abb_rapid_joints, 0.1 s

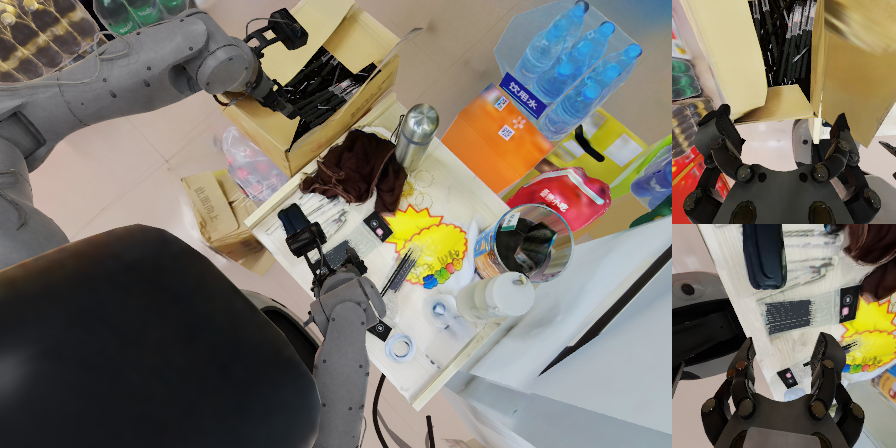R joints -84 -87 51 -102 -92 -36 76, 285 38 74, 18 33 -93, 96 -26 10, 80. L joints 68 -35 -70 -107 34 20 -75, 428 349 203, 35 -3 -94, -7 -100 0, 120. Camera 217 -46 1083, 13 15 -98, 72 -70 -1
T_ROB_R: MoveAbsJ [-84.3,-87.2,51.3,-102.4,-91.6,-35.9,76.1], vmax, fine, tool0;
T_ROB_R: g_MoveTo 79.7;
T_ROB_L: MoveAbsJ [68.0,-35.5,-69.8,-106.5,34.4,20.5,-74.6], vmax, fine, tool0;
T_ROB_L: g_MoveTo 120.3;

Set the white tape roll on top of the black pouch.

T_ROB_R: MoveAbsJ [-86.4,-82.7,54.8,-106.9,-88.6,-38.2,76.4], vmax, fine, tool0;
T_ROB_R: g_MoveTo 80.2;
